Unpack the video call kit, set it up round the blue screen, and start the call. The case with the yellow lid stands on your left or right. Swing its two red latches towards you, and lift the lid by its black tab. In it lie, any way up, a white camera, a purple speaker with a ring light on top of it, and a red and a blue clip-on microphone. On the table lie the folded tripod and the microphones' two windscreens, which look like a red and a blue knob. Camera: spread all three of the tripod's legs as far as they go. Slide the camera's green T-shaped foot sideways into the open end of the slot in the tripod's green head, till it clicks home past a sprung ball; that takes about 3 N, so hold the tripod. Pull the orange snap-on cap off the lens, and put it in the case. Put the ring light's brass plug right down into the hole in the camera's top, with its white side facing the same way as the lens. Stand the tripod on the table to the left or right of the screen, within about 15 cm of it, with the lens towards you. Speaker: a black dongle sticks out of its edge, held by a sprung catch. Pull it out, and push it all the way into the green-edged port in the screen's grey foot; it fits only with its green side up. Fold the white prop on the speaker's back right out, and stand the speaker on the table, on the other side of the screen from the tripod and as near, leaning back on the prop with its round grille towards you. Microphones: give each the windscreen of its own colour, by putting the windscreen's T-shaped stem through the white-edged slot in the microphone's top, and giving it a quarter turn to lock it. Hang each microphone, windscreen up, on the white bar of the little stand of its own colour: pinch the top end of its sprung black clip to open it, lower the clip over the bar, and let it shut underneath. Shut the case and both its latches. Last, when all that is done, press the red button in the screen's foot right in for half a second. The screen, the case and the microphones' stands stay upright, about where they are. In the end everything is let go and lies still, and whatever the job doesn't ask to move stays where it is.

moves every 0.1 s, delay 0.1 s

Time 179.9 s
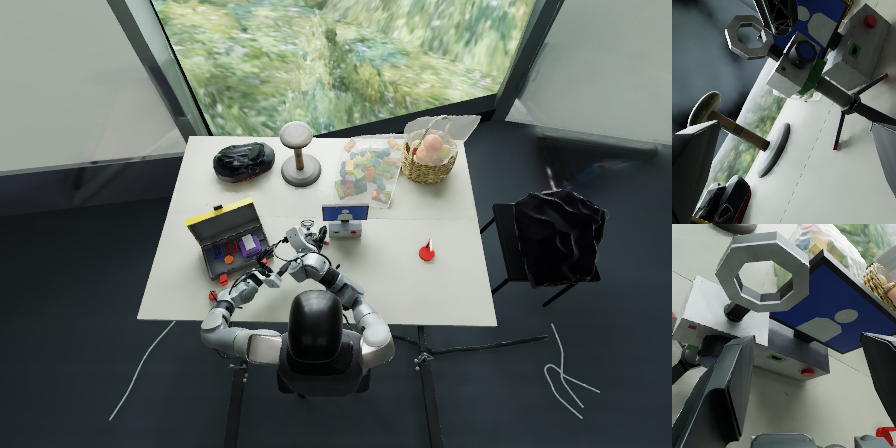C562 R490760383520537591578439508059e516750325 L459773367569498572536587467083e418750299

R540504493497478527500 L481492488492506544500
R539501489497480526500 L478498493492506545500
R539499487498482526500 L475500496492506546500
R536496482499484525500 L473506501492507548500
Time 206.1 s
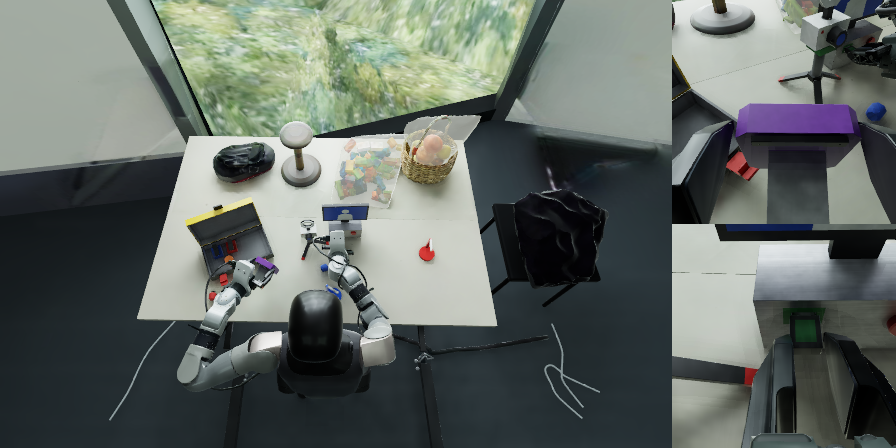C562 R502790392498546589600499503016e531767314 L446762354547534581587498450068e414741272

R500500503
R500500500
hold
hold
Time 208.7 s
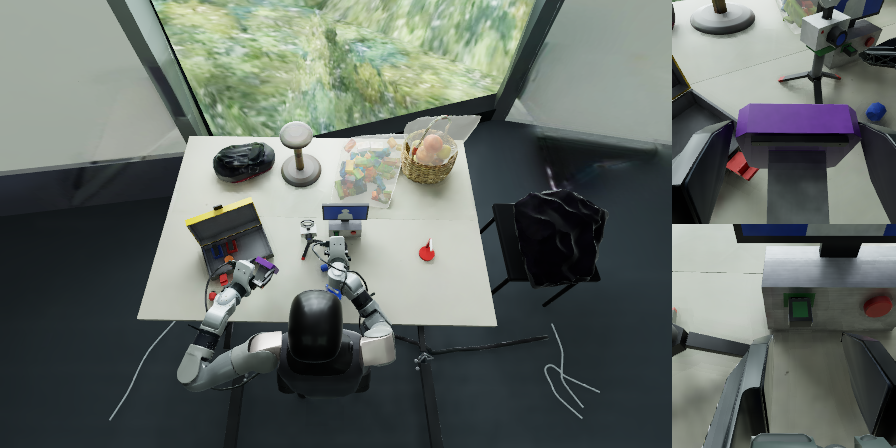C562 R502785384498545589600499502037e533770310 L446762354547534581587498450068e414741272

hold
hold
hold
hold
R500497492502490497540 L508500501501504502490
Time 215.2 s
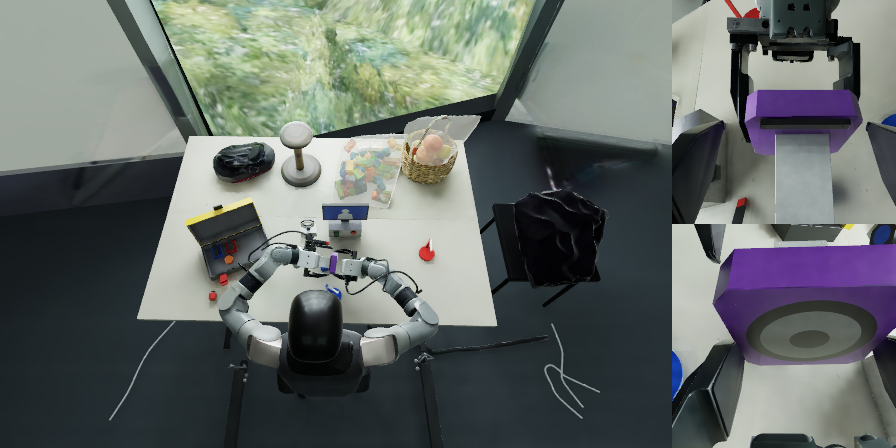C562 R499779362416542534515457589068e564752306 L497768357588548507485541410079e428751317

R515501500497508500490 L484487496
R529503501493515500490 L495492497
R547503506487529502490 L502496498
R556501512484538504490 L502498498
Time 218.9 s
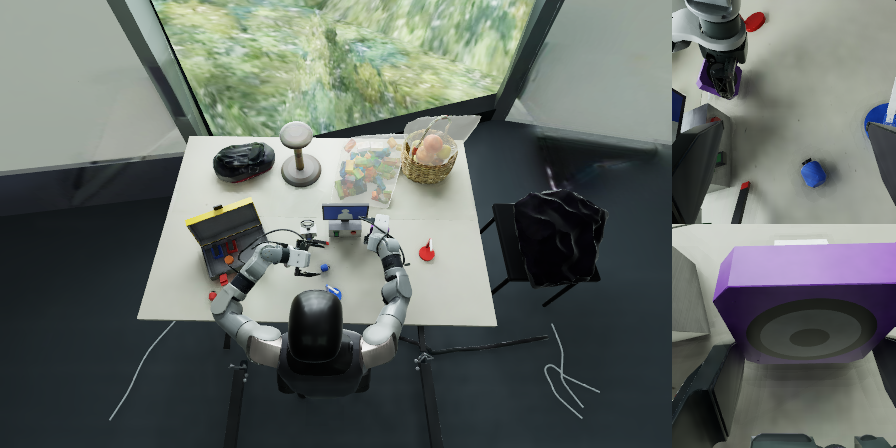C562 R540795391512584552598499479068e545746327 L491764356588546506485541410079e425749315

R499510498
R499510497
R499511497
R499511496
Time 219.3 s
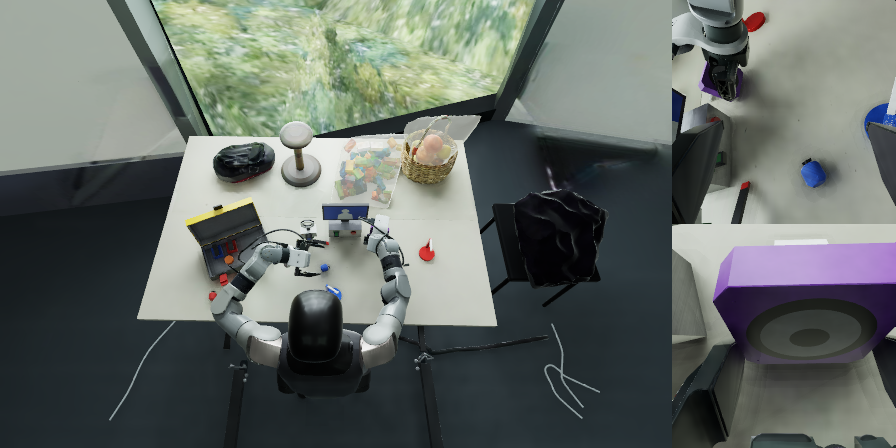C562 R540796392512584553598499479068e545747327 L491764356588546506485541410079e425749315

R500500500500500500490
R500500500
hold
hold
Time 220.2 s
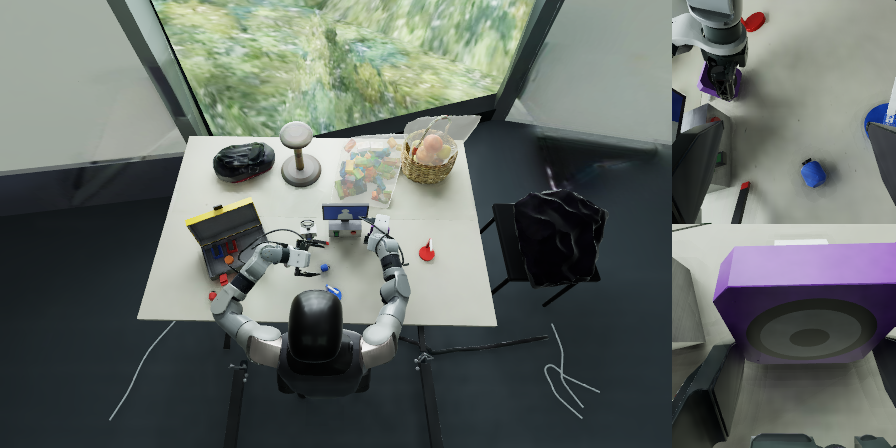C562 R540796392512583554598499478068e544746327 L491764356588546506485541410079e425749315

R499501499501500500516 L500500500500500500471
R499501499500500500513 L500500500500500500484
hold
hold
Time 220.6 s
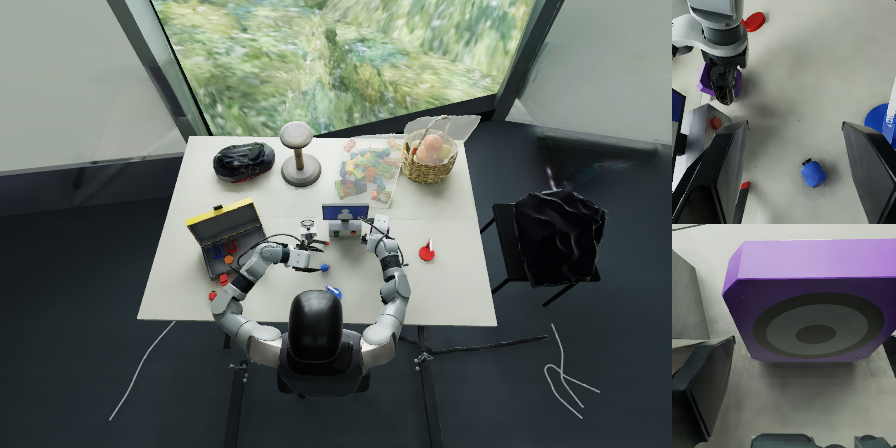C562 R540796392512583554598499479082e544747327 L491764356588546506485541410051e425749315

hold
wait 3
R499494496
R498488492
R495479486
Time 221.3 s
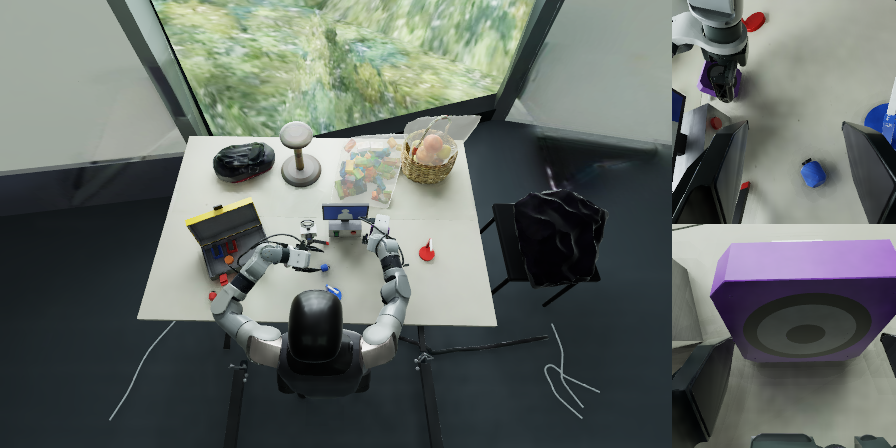C562 R540795392514583554597498478082e545747326 L491764356588546506485541410051e425749315

R493473483
R493480488 L489501509498492499500
R494489495 L477503517496483498500
R498497499 L458506528492469497500
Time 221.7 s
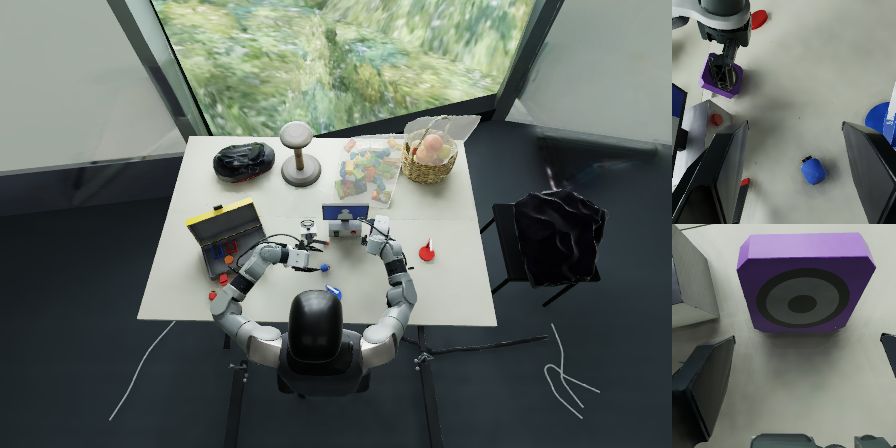C562 R539788387513583554598498478082e549749324 L489765357588546510489539409051e424749313

R500499499 L445508534490460496500
L439509533489455495500
L437509531489453494500
L436511527489453494500
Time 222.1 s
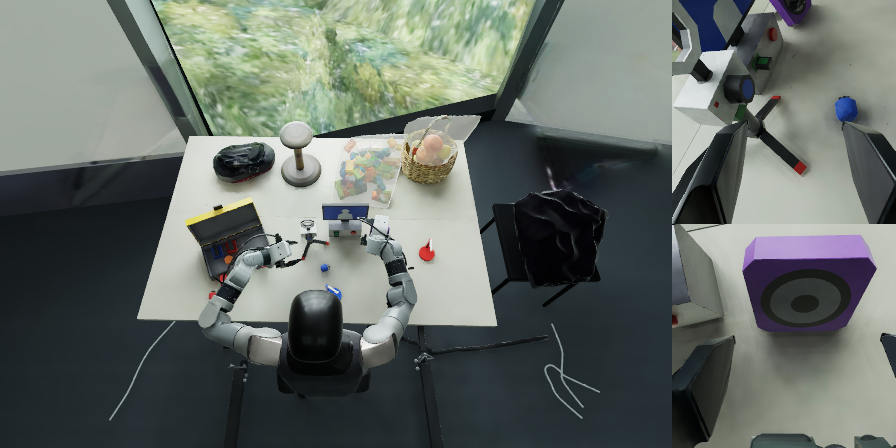C562 R539788387513583554598499479082e549749323 L470770368576547544536526410051e418748305

L435513523489453495500
L433516517488453495500
L432518512488452496500
L431521507488452496500
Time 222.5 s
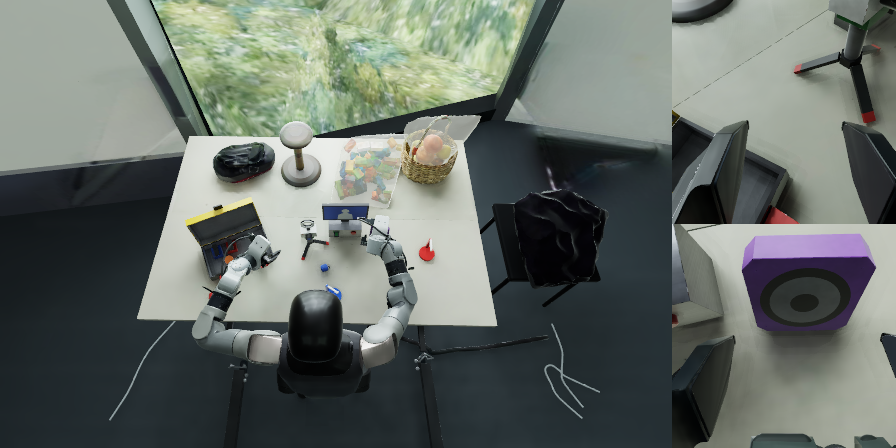C562 R539788387513583554598499479082e549749323 L447776376544552573581511443051e416748298

L430524502487452496500
Re497505499 L429527496486452495500
Re497505499 L429529491486452496500
L441525488488460497500e510516507
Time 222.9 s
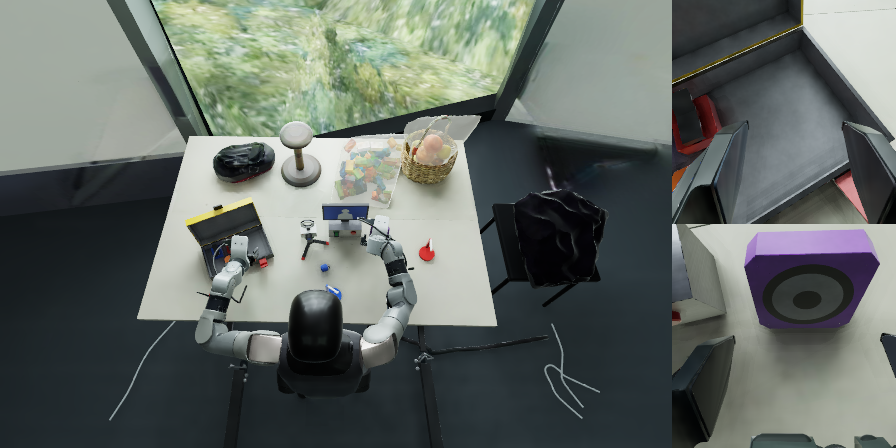C562 R538788387512584554598500479082e549749323 L424784377502563578600501497051e417751298

L452520487491468498500e509513506
L471511491495482500500
L485503495498492501500
L496498499
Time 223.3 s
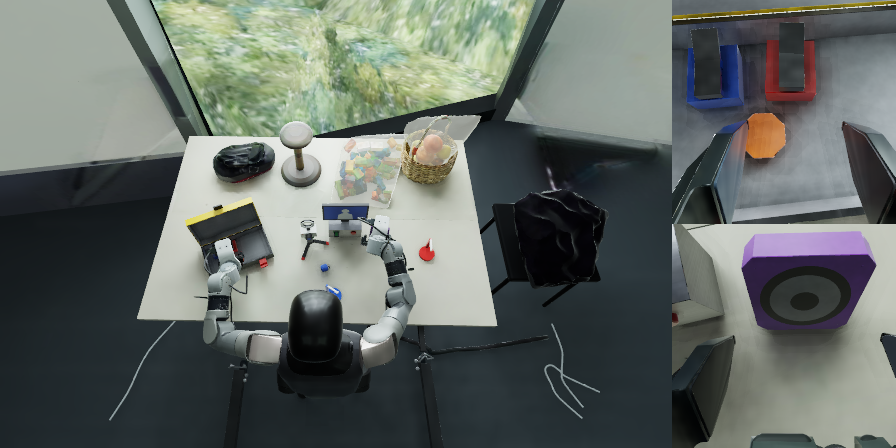C562 R539788387512583554598499478082e549749323 L410791374479570568595499531051e420756299

L499498500
hold
hold
hold
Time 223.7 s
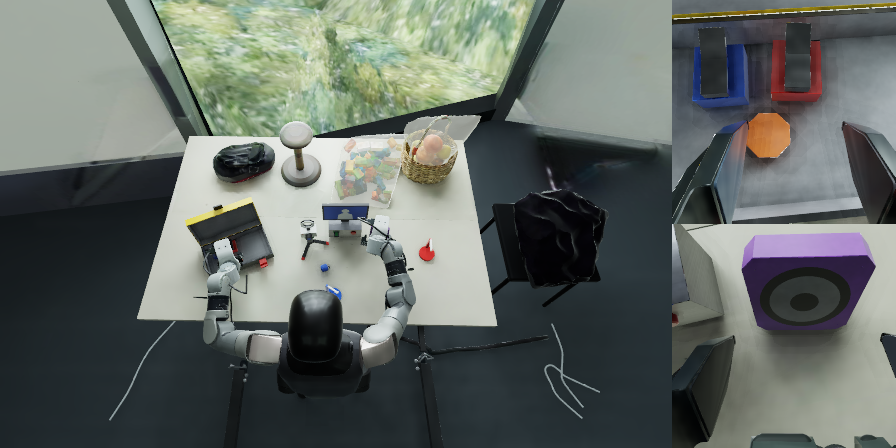C562 R539788387512583554598499478082e548750323 L409791374478570567595499532051e420756300

L497504510
L495509520500501502500
L491516521
L490522516498500503500
L492516507
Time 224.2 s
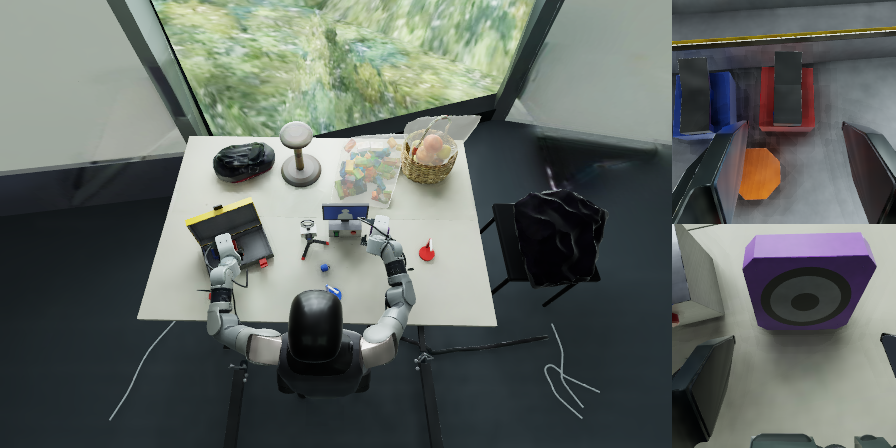C562 R539788387512583554598499479082e548750323 L409793380478570568595499531051e422755305

L494508502
L498503499
hold
hold
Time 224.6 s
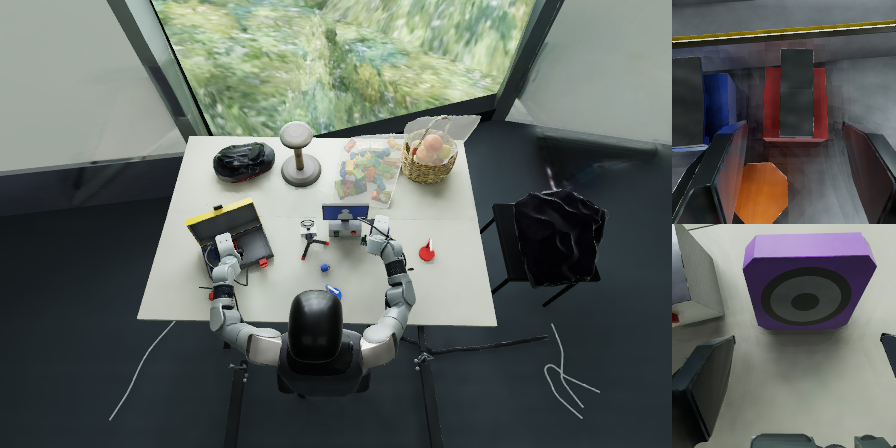C562 R539788387512583554598499479082e548750323 L407796381477570567595500532051e423755307

hold
L499501500500500501460
L500501500500500500460
L500501500500500500464
L500501500500500500467
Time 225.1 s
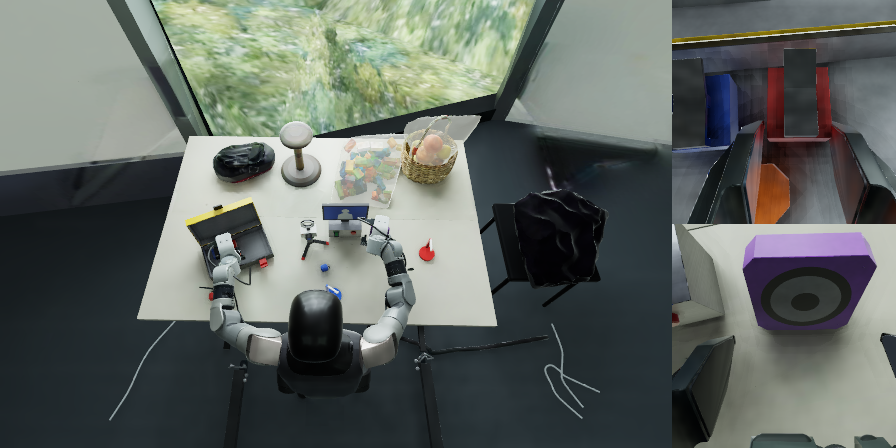C562 R539788387512583554598499479082e548750323 L407796382477570568595501532033e423755307

L500501500500500500467
L500501500500500500467
hold
hold
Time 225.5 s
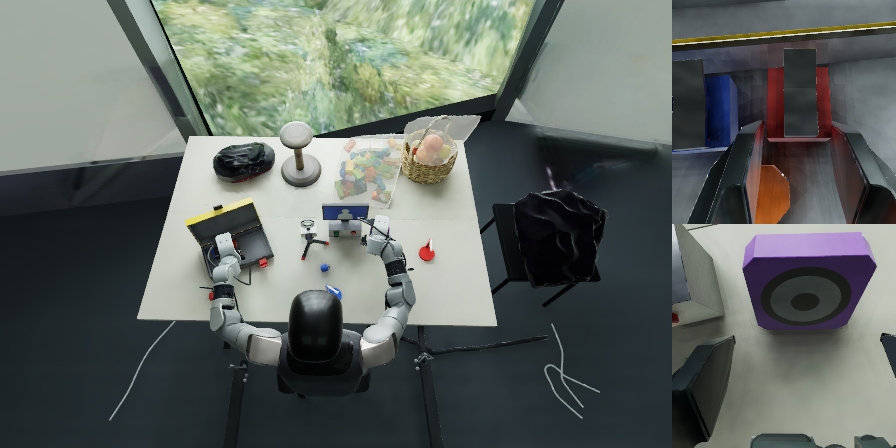C562 R539788387512583554598499479082e548750323 L407796382477570568595501532033e423755307

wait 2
L501493499
L501485499
L502473500
L500464502
L501473503
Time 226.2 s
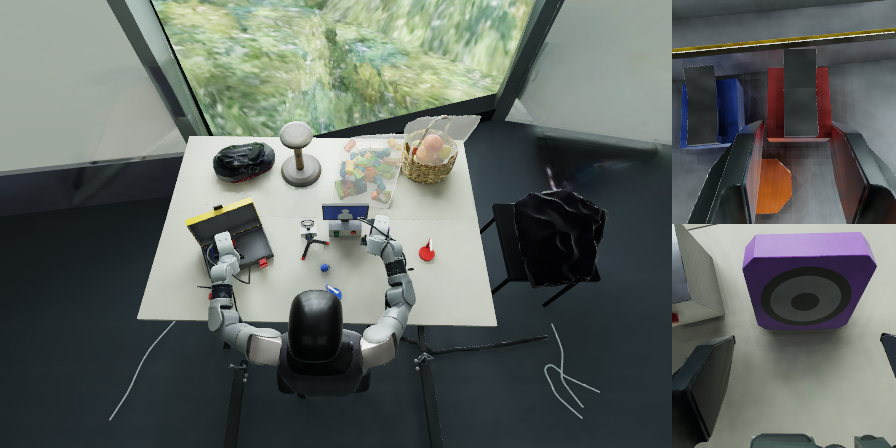C562 R539788387512583554598499479082e548750323 L407792381476571567595502531033e423754307

L502485502
L501493502
L501493502
L500493502
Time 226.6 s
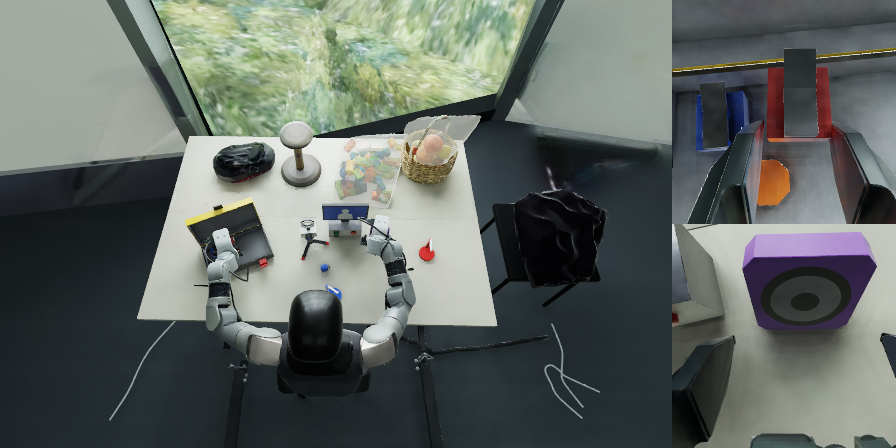C562 R539788387512583554598499479082e548750323 L407788381477571567595502531033e422752307

L500493503
L500496502
L500497501
hold
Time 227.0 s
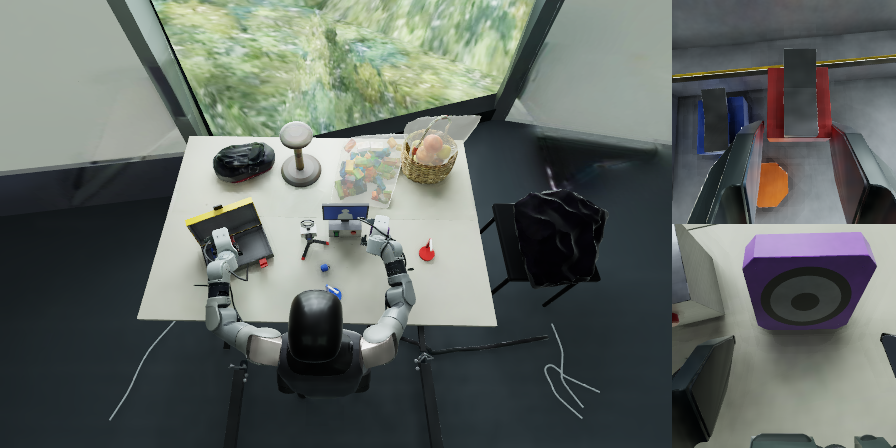C562 R539788387512583554598499479082e548750323 L407787382477570567595501531033e422752307

hold
hold
hold
R488494496506494506469 L514495498506505500490
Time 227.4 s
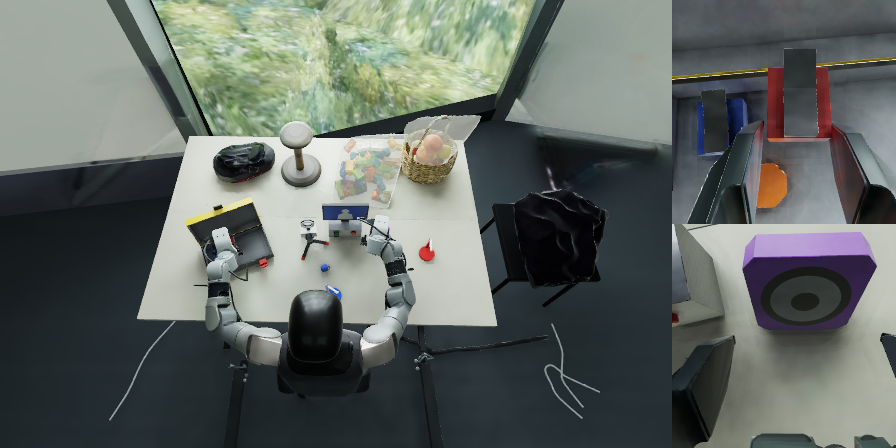C562 R539788387512583554598499479082e549750323 L407787382477570568595501531033e421752306

R476487491511489512469 L529489496513511501490
R457473486520481521481 L552477495525520501490
R443461484527475527500 L568465497535525502490
R436455481531472530500 L578459497540529502490
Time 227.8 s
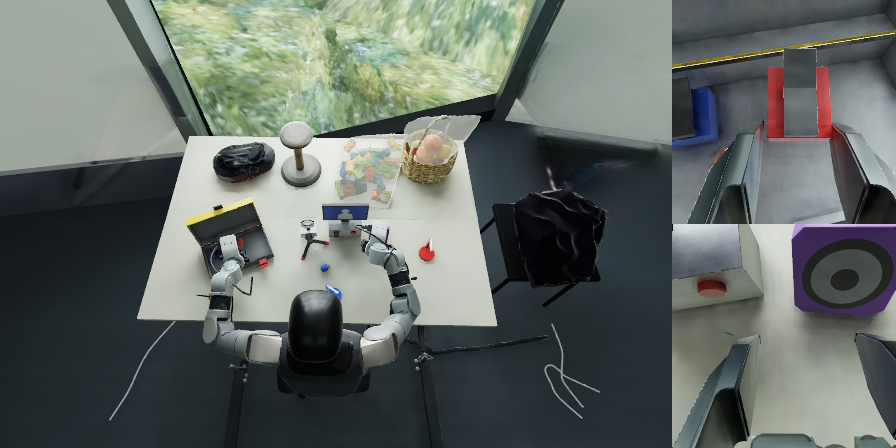C562 R530786383491576565598517494052e553756316 L418786378488559580599498517033e420757298

R436452481532472530500 L578454497542529503490
R439452481532473530500 L577456494541529504490
R439454480531473530500 L578461490539529504490
R441455478531473529500 L578465487539529504490
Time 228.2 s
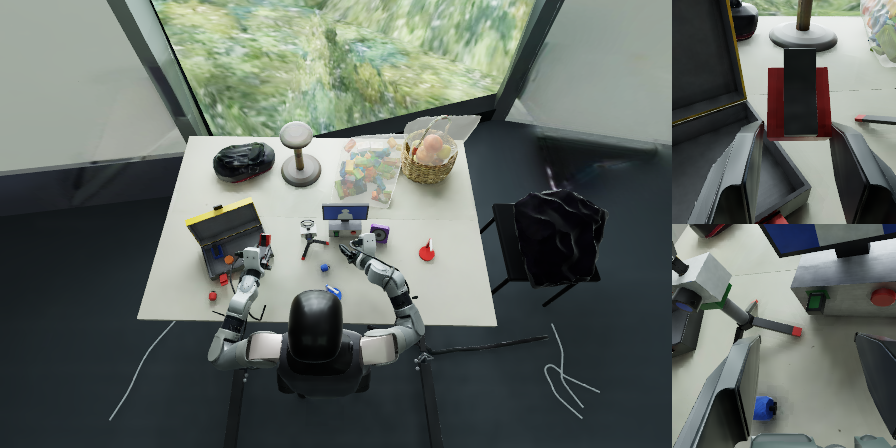C562 R507772376445538574581546537052e555763305 L445772377518515597598499482033e424765287

R442459476531473529500 L578469484538529504490
R452467479526477524500 L566477485531525505490
R462477483520482518500 L555483486525521505490
R479489490512490509500 L533494490514512503490
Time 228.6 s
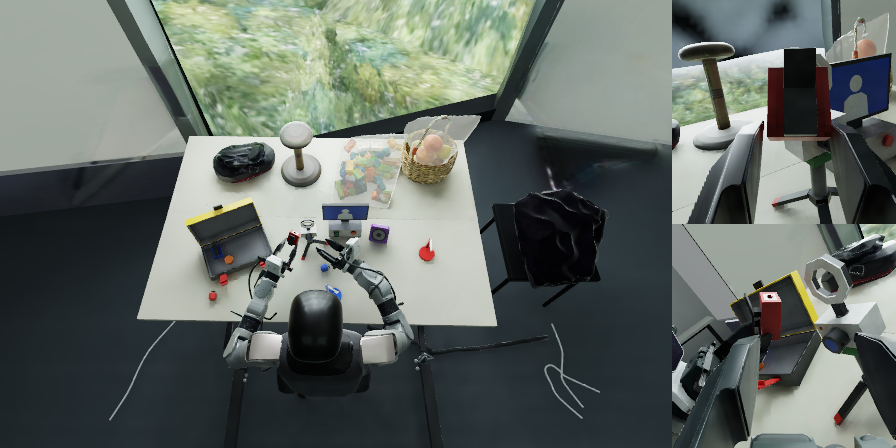C562 R487758369419490558547549573052e548769302 L469760373548476584588515455033e432771289

R491496495505495504500 L517501494506506501490
R498501498 L508503496
R499500498 L506502497
L506502497
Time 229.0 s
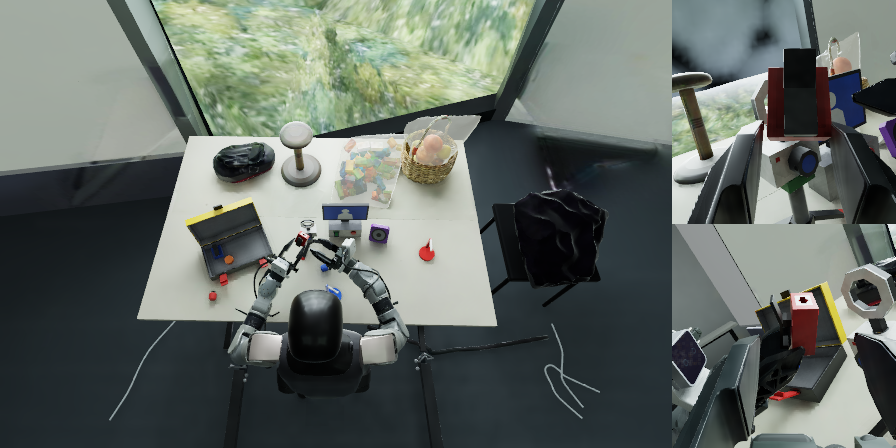C562 R484756368417482552539546579052e545770303 L473759371554470579584521450033e434772291

R499500498 L506502497
L505502498
L503501499
hold
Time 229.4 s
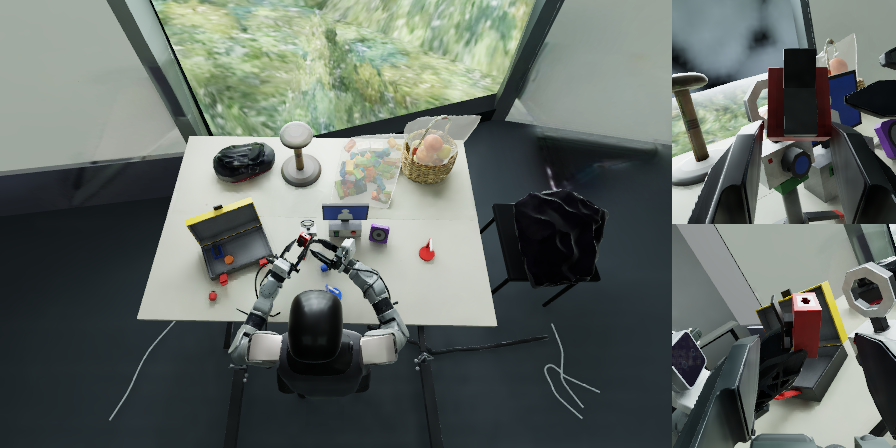C562 R484756367416482552539546580052e545770303 L475759371555470578584521449033e434773291

hold
hold
R490498504
R479496508501501501500
R476496513
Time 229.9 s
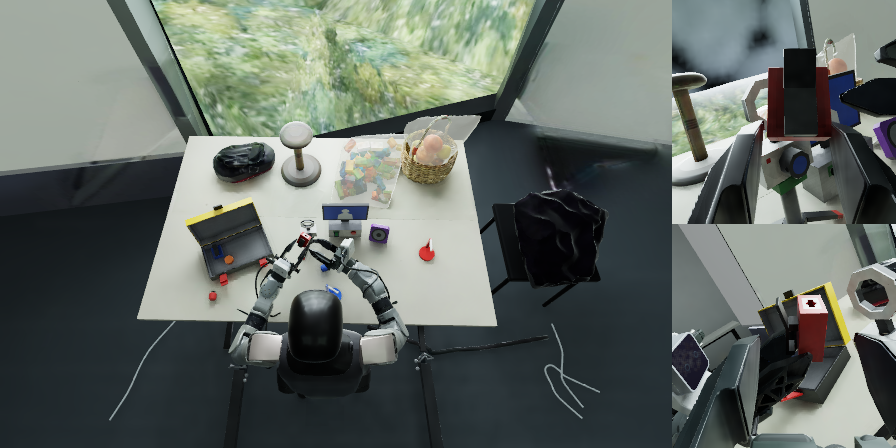C562 R482755368416481551538546580052e544770304 L475759371555470578584521449033e435773291

R479499514
R488501509
R494503505
R499502502
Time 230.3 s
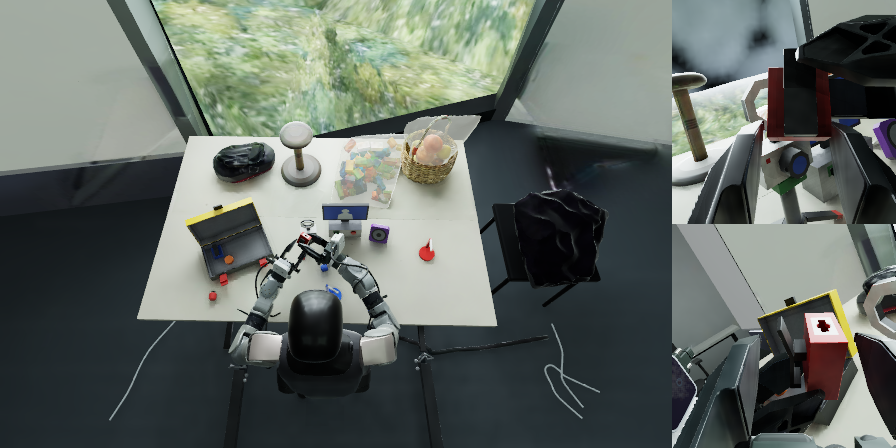C562 R475754371417480552539546580052e539769308 L475759371555470578584521449033e435773291

hold
hold
hold
hold
hold
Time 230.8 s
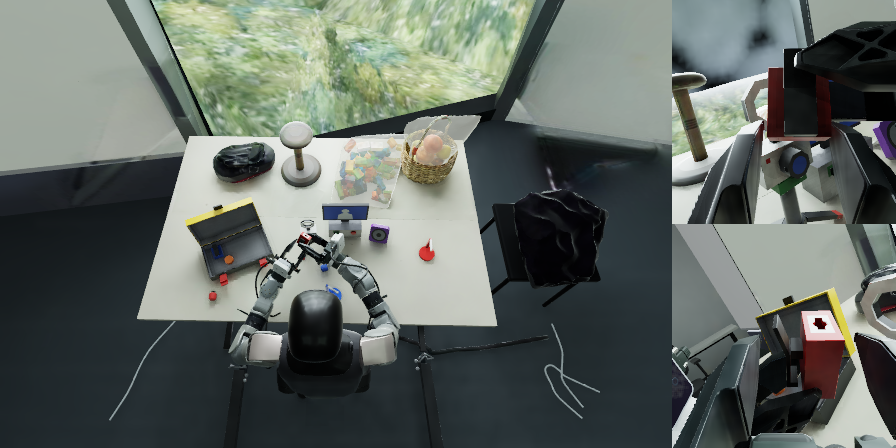C562 R475754371417480552539546580052e539769308 L475759371555470578584521449033e435773291

hold
hold
R499500500500500500460
R499500500500500500460
R500500500500500500462
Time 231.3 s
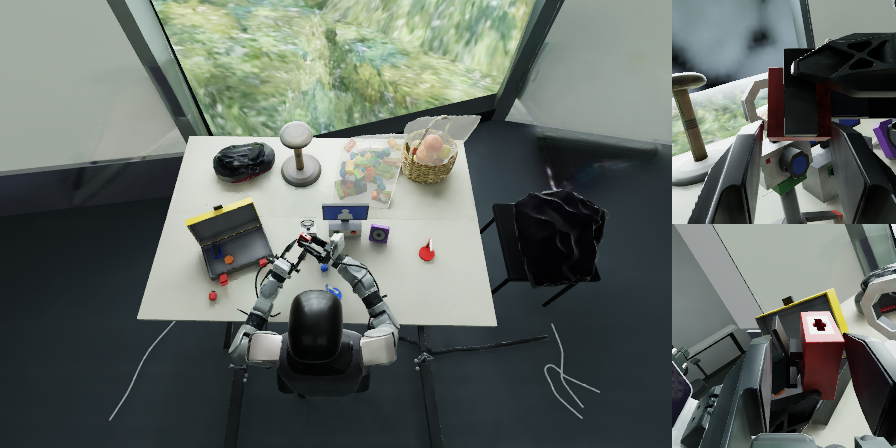C562 R475754372417481553540546579033e539769308 L475759371555470578584521449033e435773291

R499500498500499500472
R499500498500499500473
R499500498500499500473
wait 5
L500501500499500500514
L500501500499500500512
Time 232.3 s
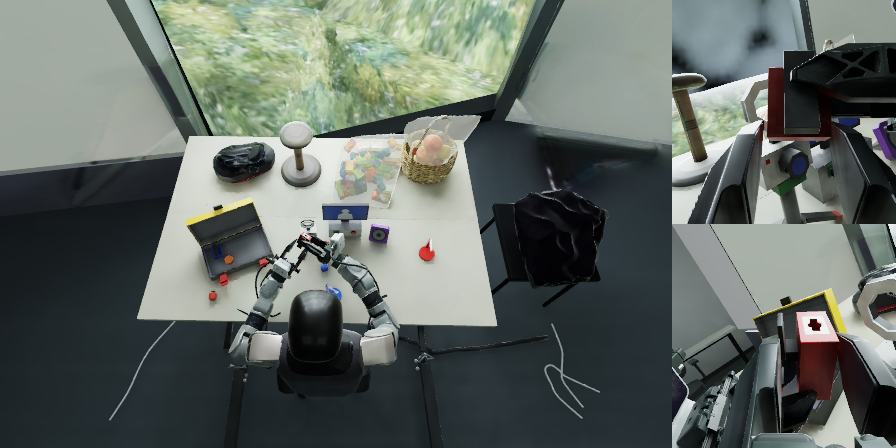C562 R475755372417481553540546579028e539769308 L475759371555469578583521449034e435773291

L500501500500500500510
R503499505
R503499505
R503499504
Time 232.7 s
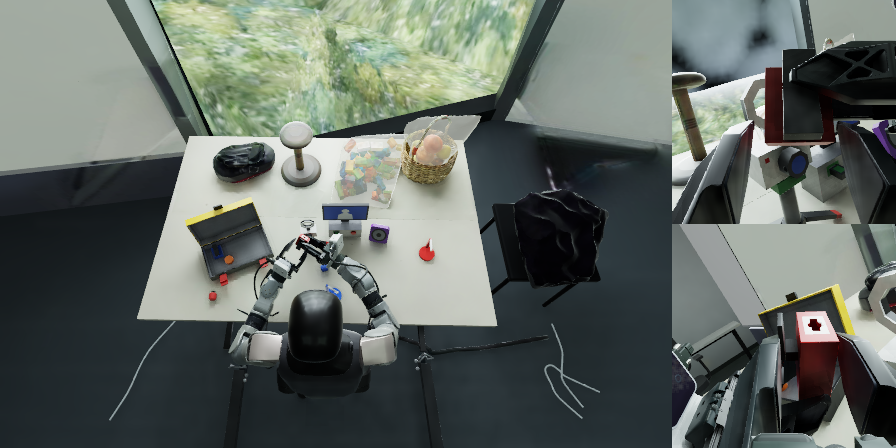C562 R474755371416481551538546580028e539769308 L475759371555470578584521449045e435773291

R502499502
hold
L496502494
L492504488
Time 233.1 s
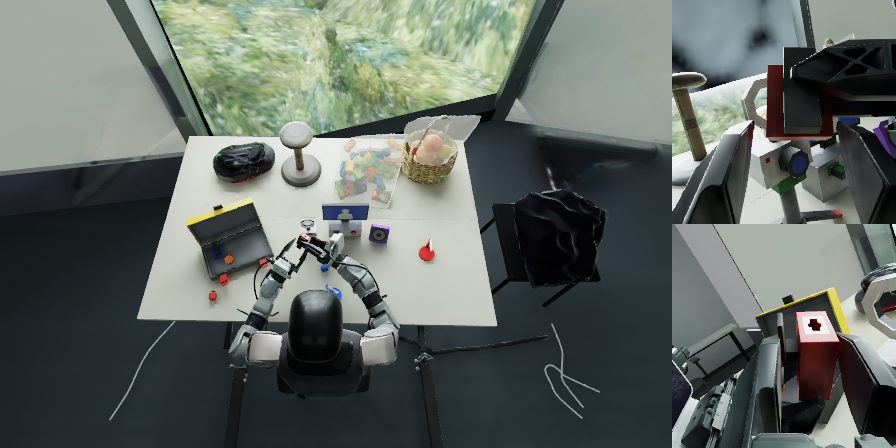C562 R475754371417481552539546580028e539769308 L475760370555470578584521449045e434773291

L486506480
L482504476
L472500481496496503500
L464495487491493507500
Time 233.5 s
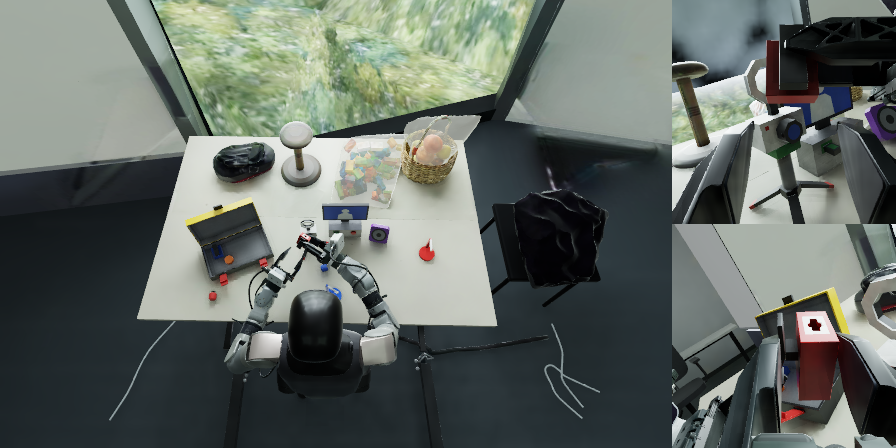C562 R475754371417481552539546580028e539769308 L470764364555473579583521449045e431770284

L447499488484488509500
L434505487479484509500
L427510483477482507500
L427511481479482504500
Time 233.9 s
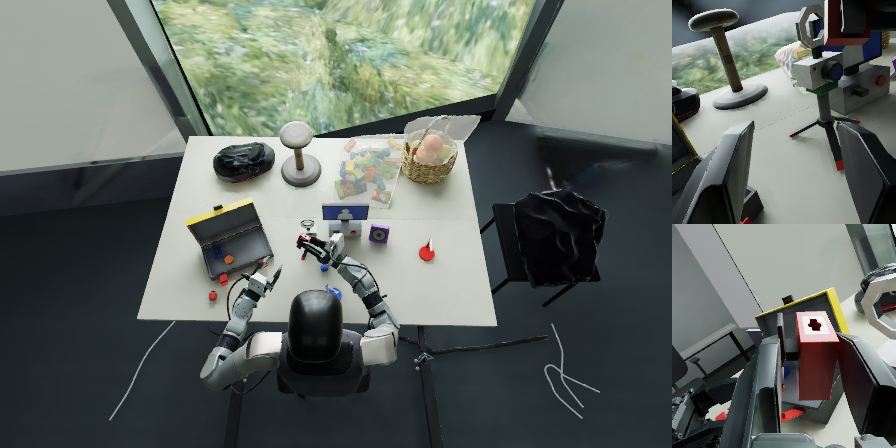C562 R475754371417481552539546580028e539769308 L450768357545499589587522456045e421758272

L428514477480482501500e497469472
L428517474481482500500
L428521471481481499500
L430525467482480498500
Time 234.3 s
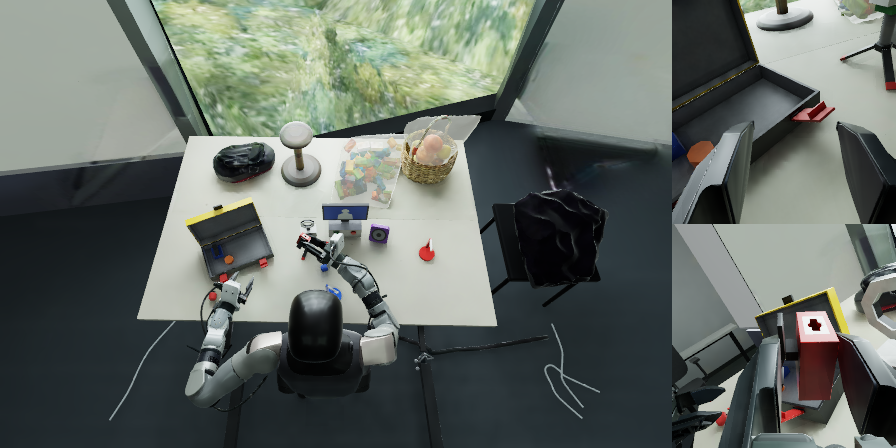C562 R475754371417481552539546580028e539769308 L426775348526525593594514470045e419747262

L434528463483479495500
L435531460483478493500
L446530464486480493500
L456527470489482494500
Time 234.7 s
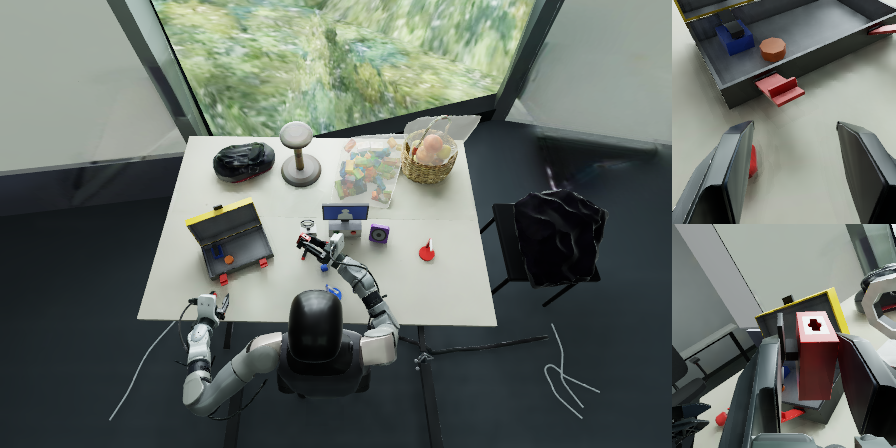C562 R475754371417481552539546580028e539769308 L406786336507543590600504491045e420743258

L474516481494489496500
L486508490497494498500
L493501495
L494500497
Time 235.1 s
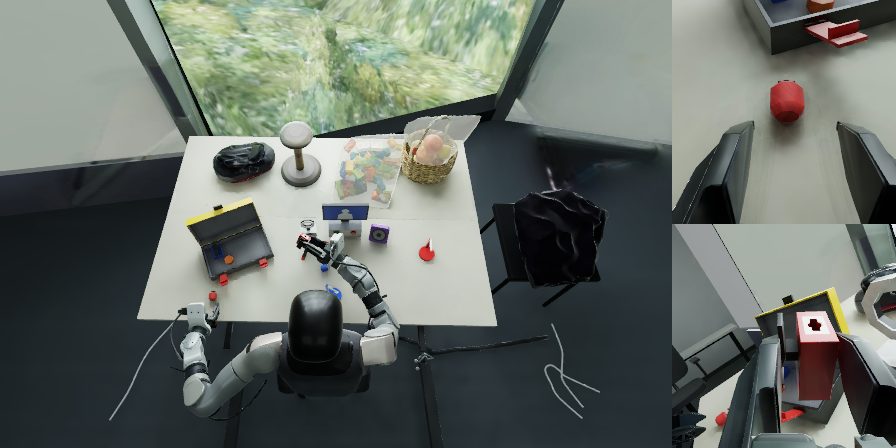C562 R475754371417481552539546580028e539769308 L398792331499549587600499502045e421743258

L494500497
L494500497
L495499497
L496499498
L498499499
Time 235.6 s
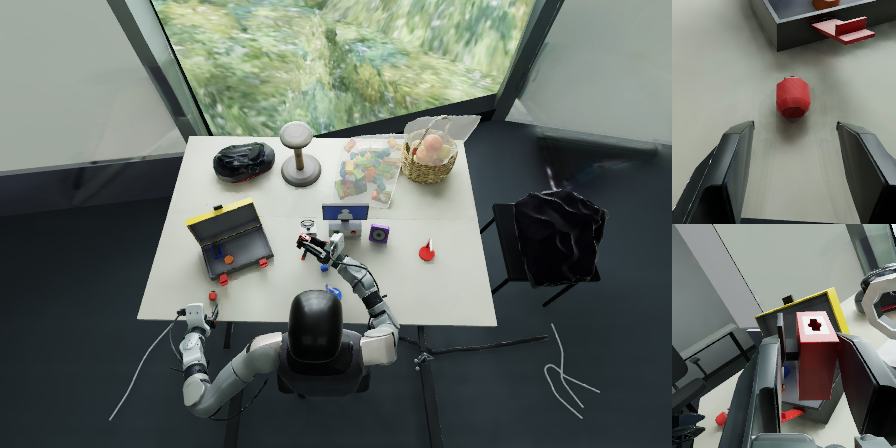C562 R475754371417481552539546580028e539769308 L397792330498550587600499503045e421743258

hold
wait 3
L501506509500500501495
L502512518500499501495
L502517522
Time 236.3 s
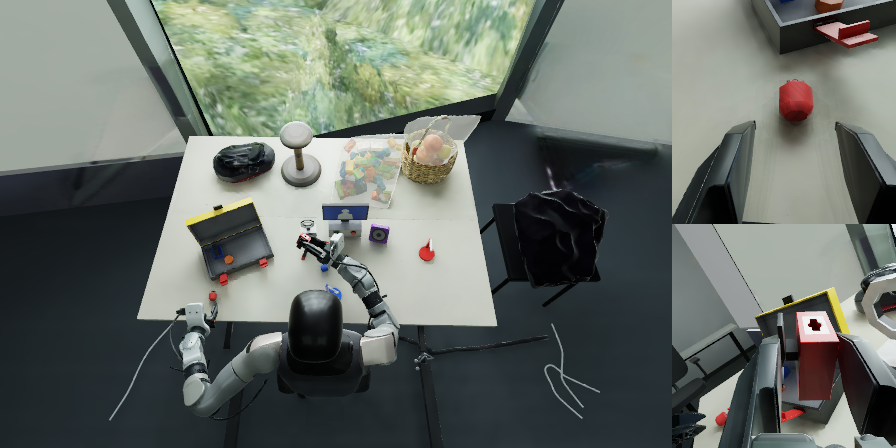C562 R475754371417481552539546580028e539769308 L397792332497549587600499504042e420744258

L501518519
L500513510
L500508503
L501504500
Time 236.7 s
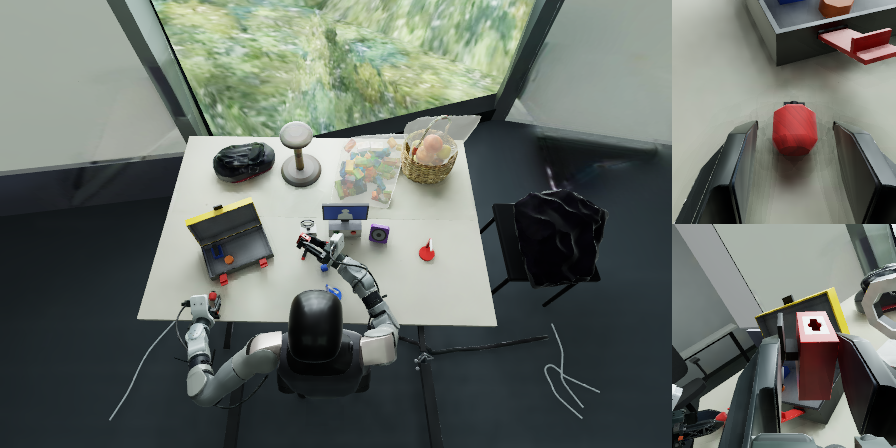C562 R475754371417481552539546580028e539769308 L397796338496549587600498505040e419749263

L501501501
L501500502
L501500502
hold
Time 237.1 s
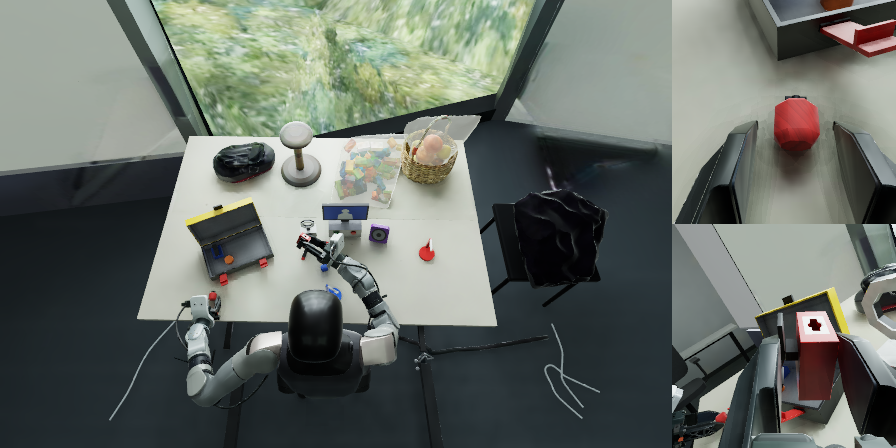C562 R475754371417481552539546580028e539769308 L397797338496550587600499505040e419749263

hold
hold
hold
L500500500500500500460
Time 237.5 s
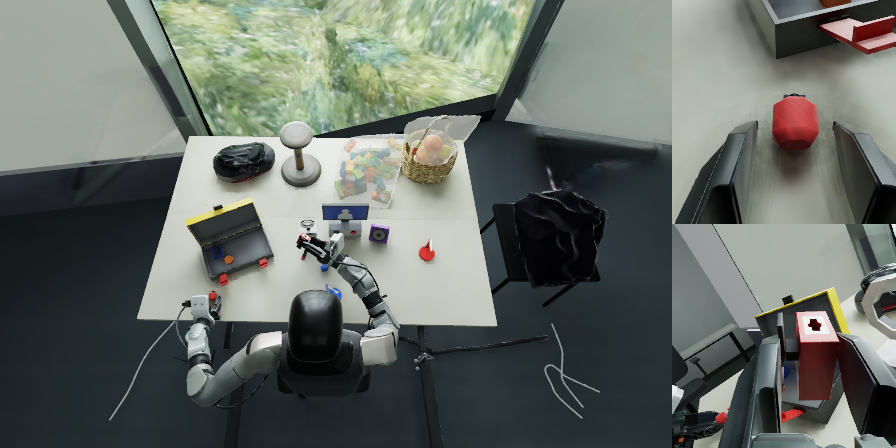C562 R475754371417481552539546580028e539769308 L397797338496550586600500504040e419749264

L501500500500500500460
L501500500500500500475
L500500501500500500477
L501499501500500500477
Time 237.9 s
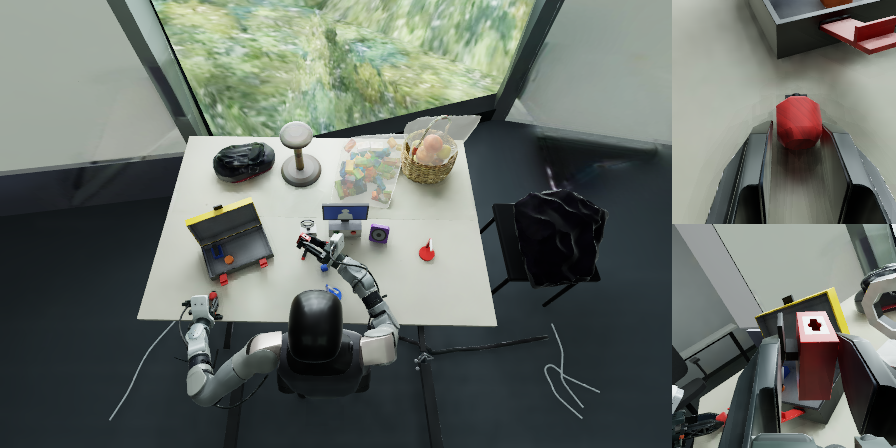C562 R475754371417481552539546580028e539769308 L397797338496550586600500505023e419749264

L501500500500500500477
hold
hold
hold
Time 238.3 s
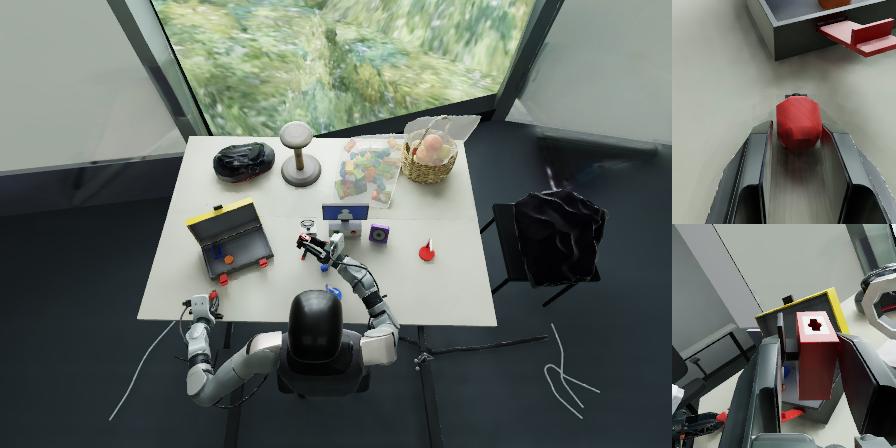C562 R475754371417481552539546580028e539769308 L397797338496550587600500504023e419748263

hold
L500492500
L500484500
L500474500
L500467502
L500476503
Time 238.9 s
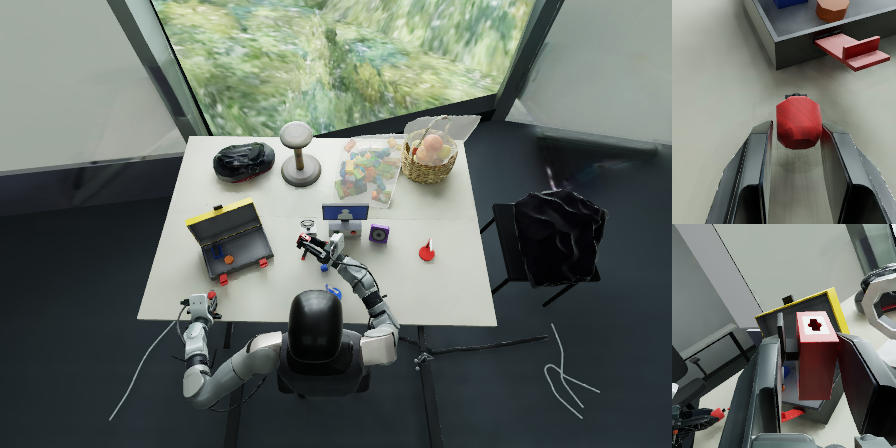C562 R475754371417481552539546580028e539769308 L397792337496551586600501504023e418745262

L500486504
L499494503
L499497501
hold
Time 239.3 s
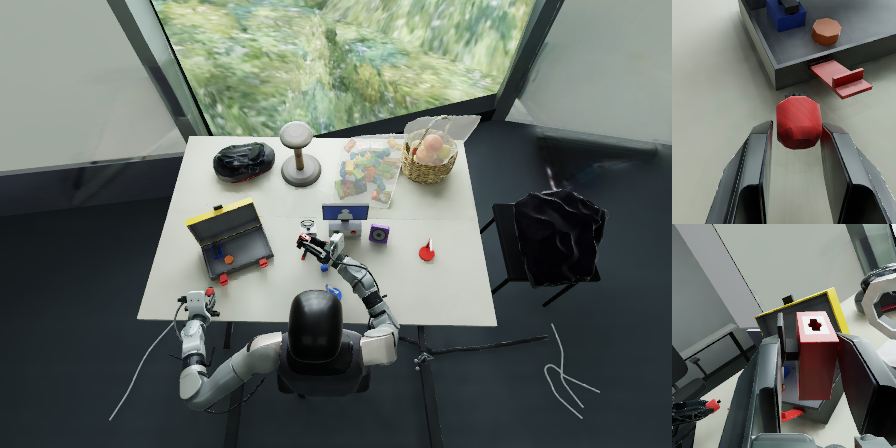C562 R475754371417481552539546580028e539769308 L398787338496550587600501504023e418741261

hold
hold
hold
hold
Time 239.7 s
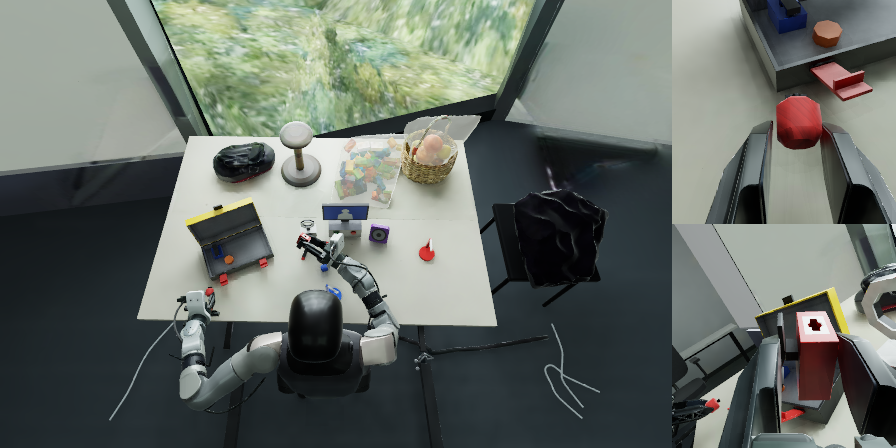C562 R475754371417481552539546580028e539769308 L397787338496550587600500504023e418741261

hold
R504500500507500493490 L506497499503505499490
R507500500514500486490 L513493499505509499490
R511500498525500476490 L526486500510515498490
R514499497532500470490 L537483501512518497490
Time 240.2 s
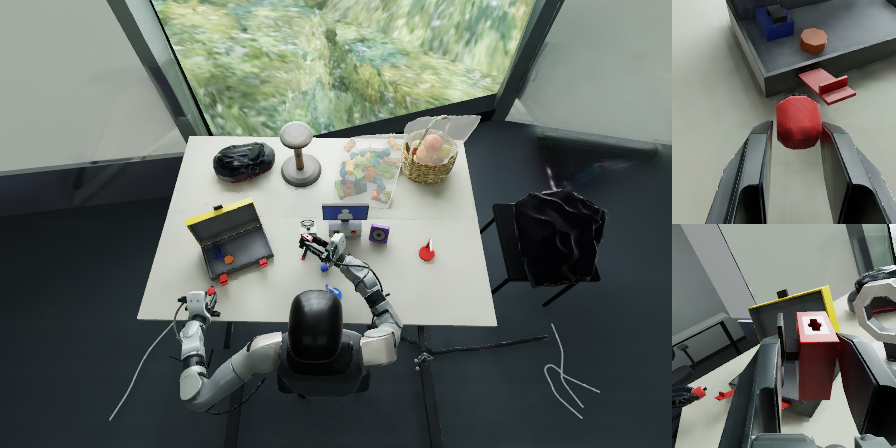C562 R477755372415485551544533583028e542768309 L400785338502546589600498498023e418742260

R516499498536500466490 L548480505515520496490
R516498498537500465490 L553480508515521495490
R516498498537500465490 L558481510515521493490
R517498498537500465490 L562481511514520492490
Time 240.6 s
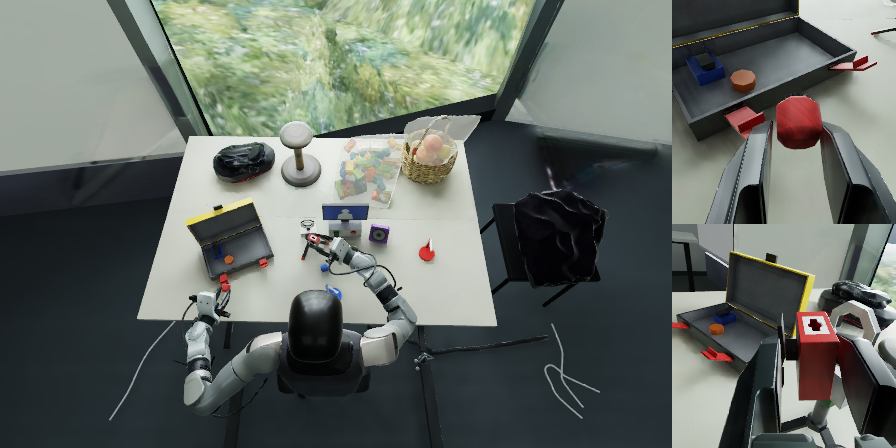C562 R483755371412502548546478586028e551761311 L415778340525530592597494476023e420744259

R518498499537500465490 L567482513513519491490
R518498500538500465490 L571482514513519490490
R518497501537500466490 L573483516511518489490
R518497502536500467490 L574484517509517488490
